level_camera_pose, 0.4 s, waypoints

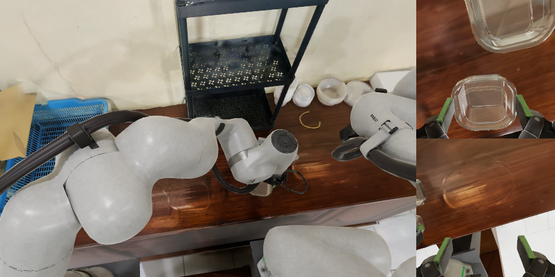R 456 747 357, 0 100 0, 99 0 -14, 91. L 185 942 308, -1 100 2, 99 1 -17, 88. Camera 978, 0 89 46, 100 0 0
R614687339500600500599500486091 L546735327499600502599501483088

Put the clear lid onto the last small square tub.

L546736327499600501599501483091
